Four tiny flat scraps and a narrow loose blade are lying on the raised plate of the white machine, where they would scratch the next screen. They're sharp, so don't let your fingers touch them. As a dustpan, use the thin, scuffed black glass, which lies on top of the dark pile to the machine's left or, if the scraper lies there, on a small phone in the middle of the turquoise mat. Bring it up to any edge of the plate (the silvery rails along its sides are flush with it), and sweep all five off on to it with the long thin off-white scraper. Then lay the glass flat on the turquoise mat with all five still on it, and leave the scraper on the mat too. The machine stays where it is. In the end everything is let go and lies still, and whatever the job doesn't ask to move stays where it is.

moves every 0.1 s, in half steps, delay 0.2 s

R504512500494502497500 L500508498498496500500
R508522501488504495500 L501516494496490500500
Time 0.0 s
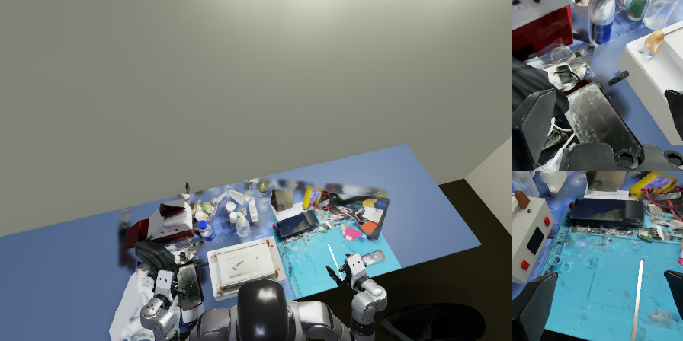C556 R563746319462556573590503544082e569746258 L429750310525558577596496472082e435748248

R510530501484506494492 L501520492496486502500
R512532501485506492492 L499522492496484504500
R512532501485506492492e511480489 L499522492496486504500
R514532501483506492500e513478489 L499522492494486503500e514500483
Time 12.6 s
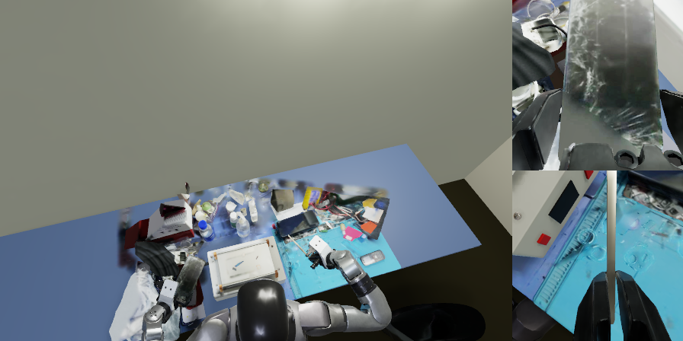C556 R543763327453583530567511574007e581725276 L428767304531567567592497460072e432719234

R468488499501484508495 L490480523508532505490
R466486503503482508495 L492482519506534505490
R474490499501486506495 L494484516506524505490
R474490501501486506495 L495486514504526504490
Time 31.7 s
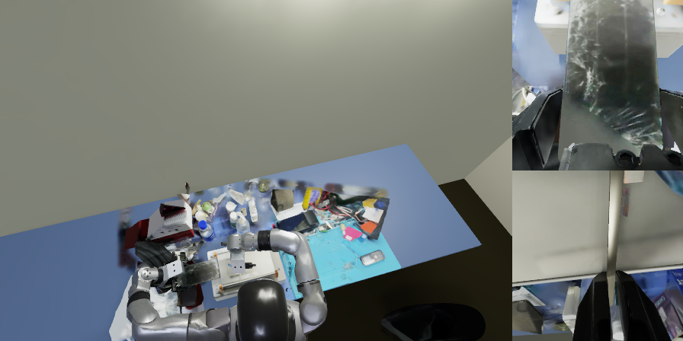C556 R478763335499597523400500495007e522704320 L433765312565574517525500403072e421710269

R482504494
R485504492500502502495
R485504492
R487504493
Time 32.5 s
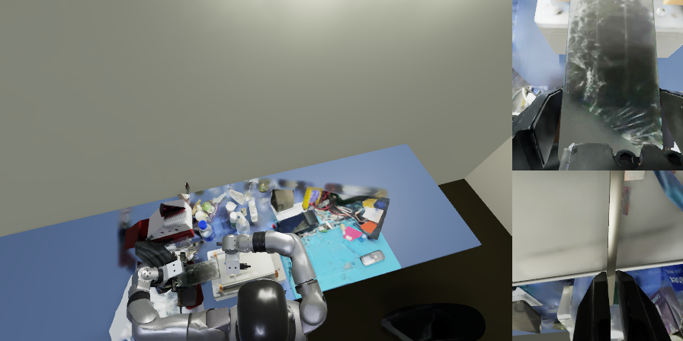C556 R474763335500597524400500498007e518705319 L433765312565574517525500403072e421710269

R486504495
R486504495
R487504493498500502495
R486504495
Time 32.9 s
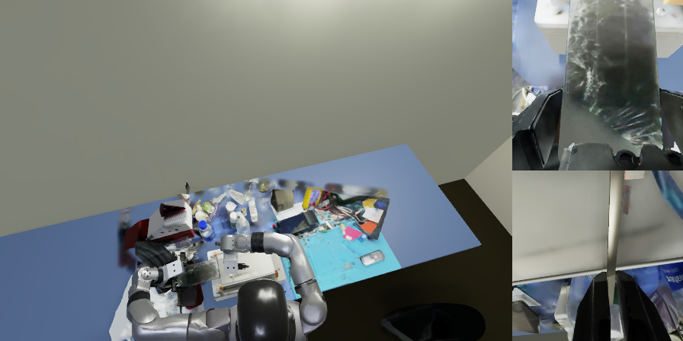C556 R473763335499597524400500499007e516705318 L433765312565574517525500403072e421710269

R489504493
R491504493
R495504493
R495504493
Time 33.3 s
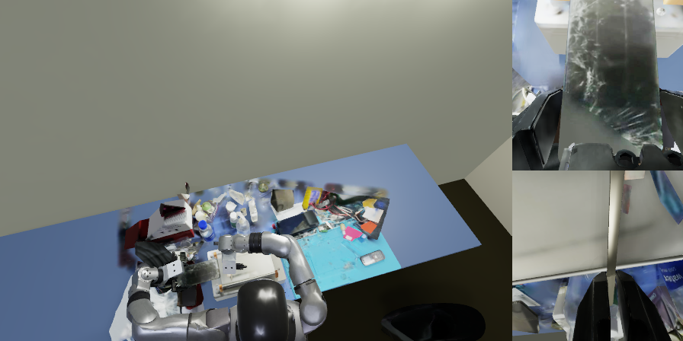C556 R472763335500597524400500500007e515706318 L433765312565574517525500403072e421711269

R495504493
R495504493
R497504494
R496504496
R497504494
R497504494
R497504494
R496504496
R497504494
R497504494
R497504494 Le496516483
R497504494 Le493542467
R497504494 Le492564459
R497504494 Le497572466
R497504494 Le500558476
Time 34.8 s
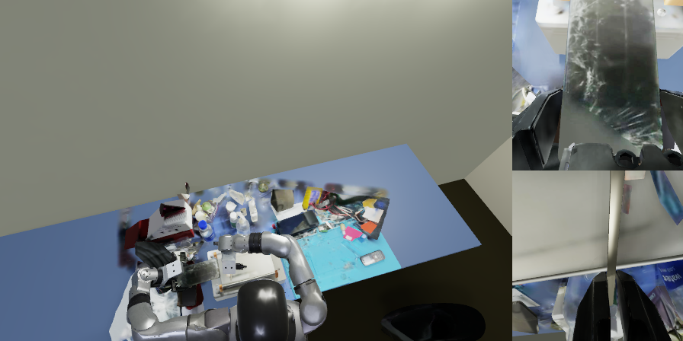C556 R471763335499597524400499500007e515706318 L433765312566573518526500403072e420714266

R497504494
R497504494
R497504494
R497504494
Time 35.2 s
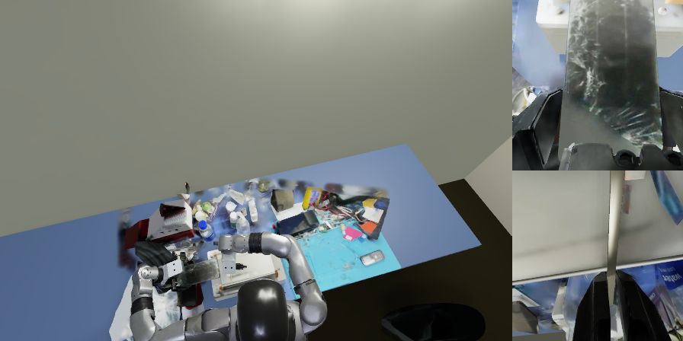C556 R471763335499597524400499500007e515706318 L433765313565574517524500403072e420722263

R497504494
R497504494
R497504494
R497504494
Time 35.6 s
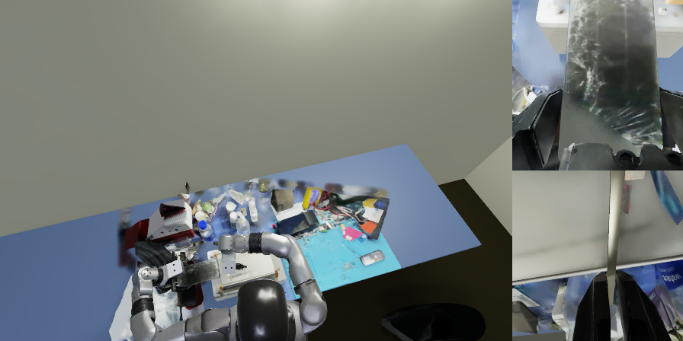C556 R471763335499597524400499500007e515706318 L433765312565574517525501403072e420723262

R497504494
R497504494
R497504494
R497504494
R497504494
R497504494 L500500498
R497504494 L503500494
R497504494 L503500490
R497504494 L503500490e501476494
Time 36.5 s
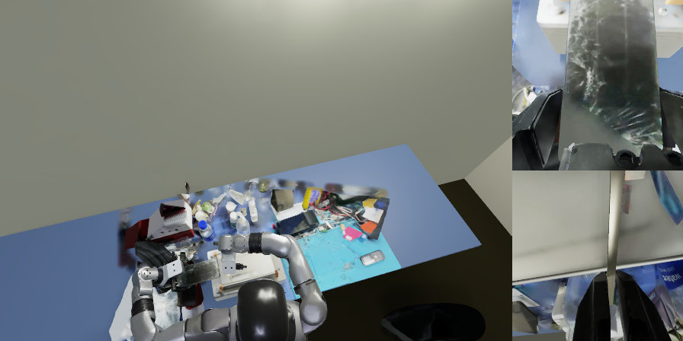C556 R471763335499597524400499500007e515706318 L433765312565574518525501403072e420723262

R497504494 L503500492e500472498
R497504494 L505496492
R496504496 L505498494
R497504494 L505496494
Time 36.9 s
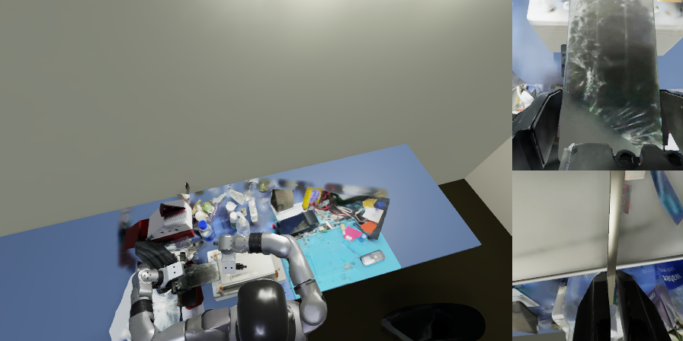C556 R471763335499597524400499500007e515706318 L434765310565574516525500403072e420720261

R497504494 L502498498
R499504494 Le500490500
R499504494 Le500490502
R499504494
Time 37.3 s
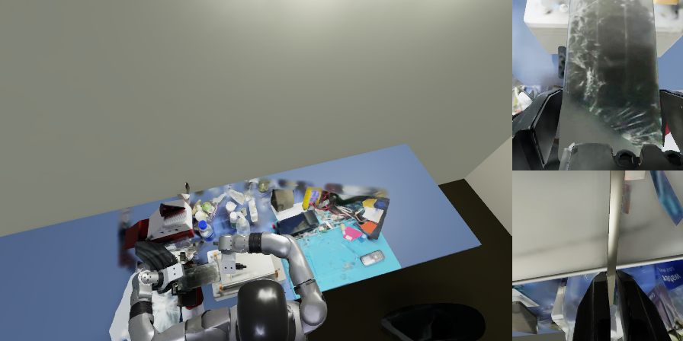C556 R471763335499597524400499500007e515706318 L434765309565574517525501403072e420719260

R498504496
R498504496
R498504498
R498504496
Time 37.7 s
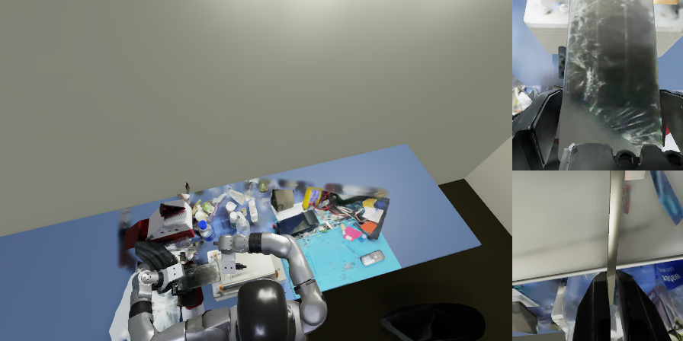C556 R471763335499597524400499500007e515706318 L434765309565574517525501403072e420719260

R498504496
R499504494
R498504496
R498504496
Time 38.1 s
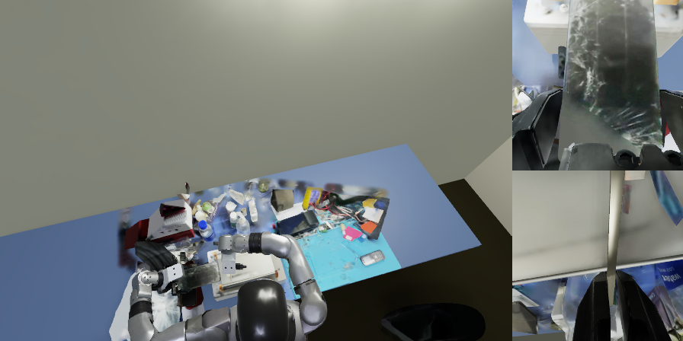C556 R471763335499597524400499500007e515706318 L434765309565574517525500403072e420718260

R498504496
R499504494
R489504493500500502495
R479504492502500502495
R473502493504502500495
R471502491
R471502493502504500495
R473504493502508502495
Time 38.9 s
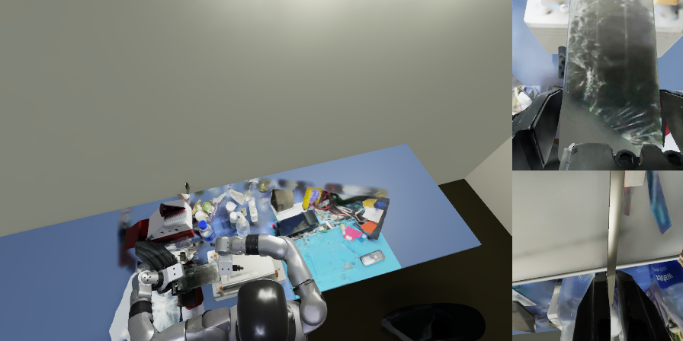C556 R468763334499597526400499501007e512706316 L434765309565574517525500403072e420718260

R473502493504514502495
R473504491504516502495
R482502494502512500495
R486504495500516500495
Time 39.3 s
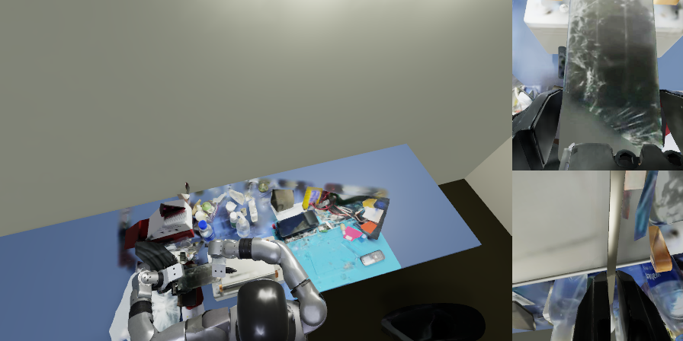C556 R463763333500596529400499506007e507707313 L434765309565574517525500403072e420718260

R486504495500522500495
R488502497502518500495
R494502497500508500495
R502494498
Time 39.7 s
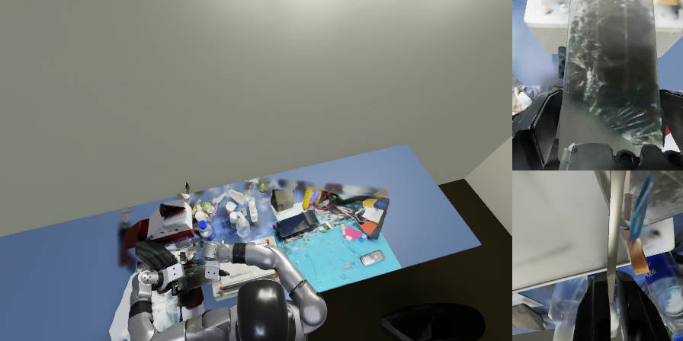C556 R460763333503595530401498516007e503709310 L434765309565574517525500403072e420718260

R504484500498496500495
R504474500
R507464507
R507460507
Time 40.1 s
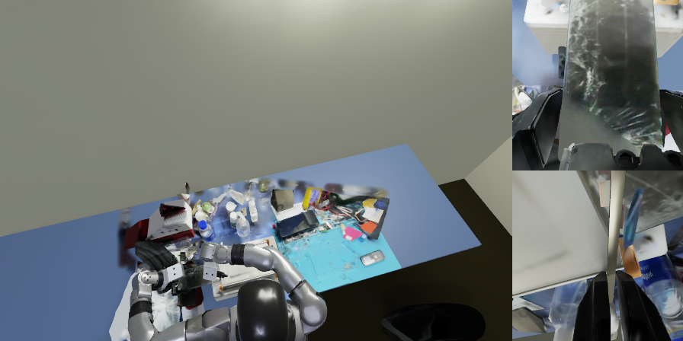C556 R459762331503596529401498516007e502708309 L434765309565574517525500403072e420718260

R507460507
R505472507e500474496
R505484509e500480496
R507492511
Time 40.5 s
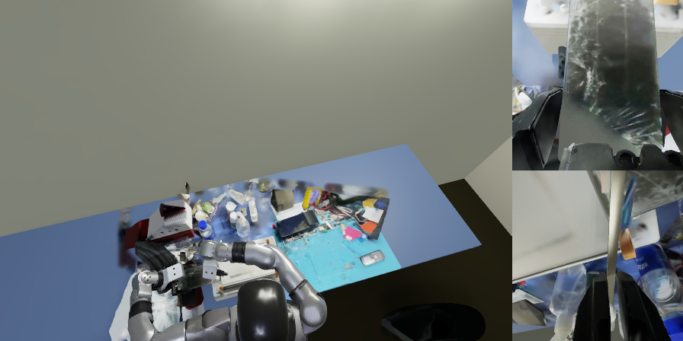C556 R459757331502596528401498515007e503705310 L434765309565574517525500403072e420718260

R509494513
R507492515504504500495
R507492513
R505494511
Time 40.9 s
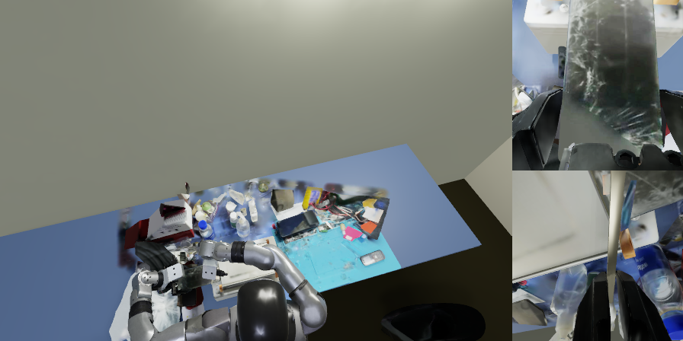C556 R459756331502596528401498515007e502704309 L434765309565574517525500403072e420718260

R503496506
R502498504
hold
R512498503 L500500502
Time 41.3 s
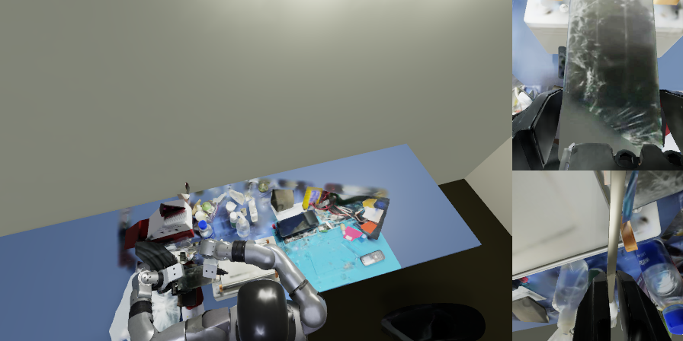C556 R460755332503596529401498516007e503703310 L434765309565574517525500403072e420718261

R522498504498498500495 L499500506
R530500503498494498495 L499500508
R528506499496492498495 L499498510
R528506499496492498495 L499498510e499486514
R528506501496492500495 L499498510e500484516
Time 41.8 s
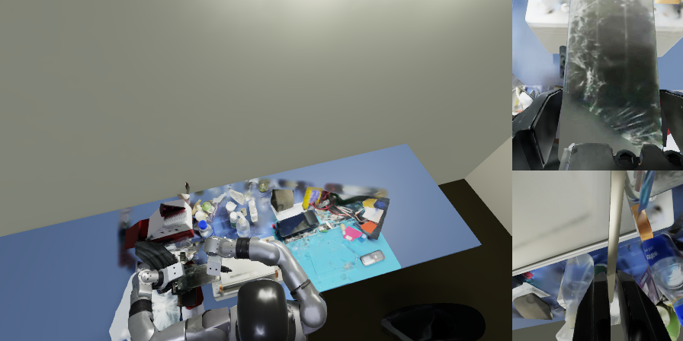C556 R464754333503596529401498515007e507701312 L434765310565574517525500403072e420718262

R530506501498492500495 L499498510
R530506499498492500495 L499500510
R528506499498492498495 L499498512
R526504499496492498495 L499498512
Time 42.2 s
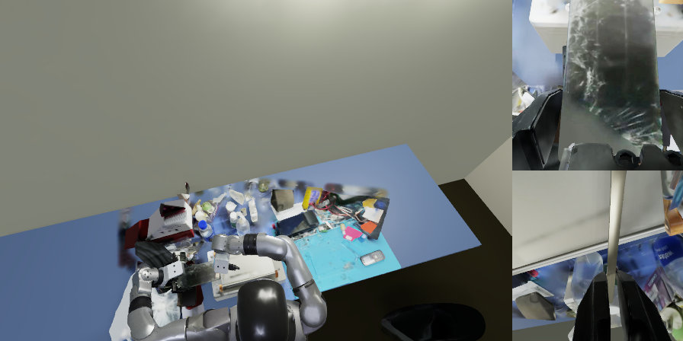C556 R470755335502596527401499512007e512699315 L434765311565574516524500403072e420716264

R526504499496490500495 L499498506
R528504499496490500495
R528504499498490500495 Le501486506
R526504499498492500495 Le501484508
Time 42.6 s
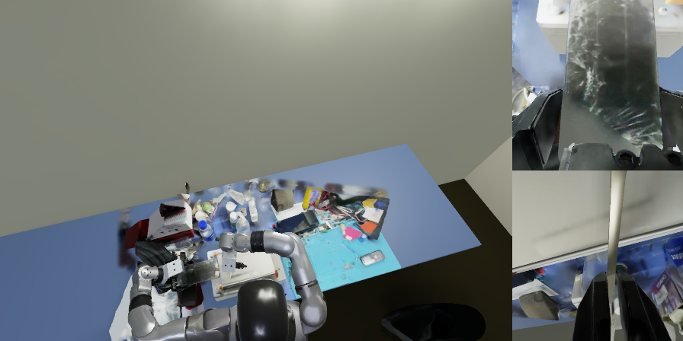C556 R475755335502597526400500509007e518698317 L433765313565574517524500403072e420717265

R526504499496492500495
R524504498496492500495
R516504498498492500495
R514502497498492500495
